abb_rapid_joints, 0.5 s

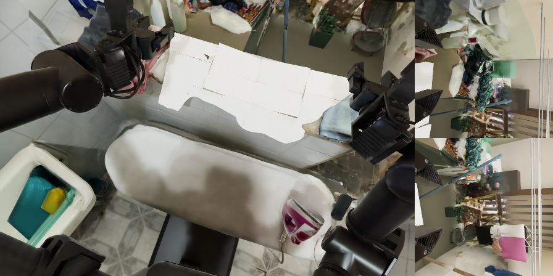R joints -65 -25 7 -95 -75 76 -58, 696 -283 534, 92 -12 -37, -13 -99 0, 61. L joints 17 141 16 -109 145 -4 28, 659 307 533, 91 6 -42, 7 -100 1, 62. Camera 233 13 1012, 29 10 -95, 33 -94 0
T_ROB_R: MoveAbsJ [-64.9,-24.8,7.4,-95.0,-75.4,76.0,-57.7], vmax, fine, tool0;
T_ROB_R: g_MoveTo 60.7;
T_ROB_L: MoveAbsJ [17.0,141.1,16.4,-108.6,145.1,-4.4,27.6], vmax, fine, tool0;
T_ROB_L: g_MoveTo 61.7;

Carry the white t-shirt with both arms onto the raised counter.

Stop;
